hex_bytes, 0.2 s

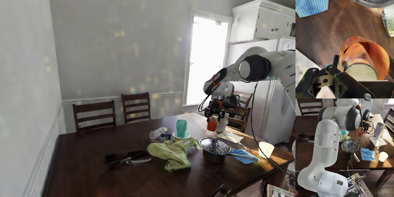R 503 412 1023, -5 100 1, -100 -5 4, 77. Camera 592, 1 23 97, 100 -2 0

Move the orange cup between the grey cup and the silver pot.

7B57969C885F808800960
